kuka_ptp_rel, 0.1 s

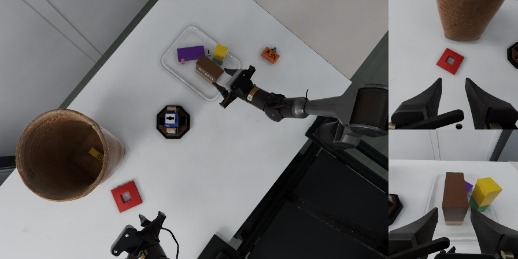R joints 27 104 -35 32 -37 -14, 412 -201 87, 86 1 -52, 1 -100 0, 58. L joints 5 73 -44 -7 30 6, 323 323 173, 57 3 -82, 4 -100 -1, 42. Camera 335 44 938, 5 -6 -100, -77 -64 0

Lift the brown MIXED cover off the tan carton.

R: PTP_REL {A1 -0.26, A2 0.83, A3 -0.68, A4 -0.44, A5 -0.07, A6 0.27}
R: GRIP(57.6)
L: GRIP(42.4)
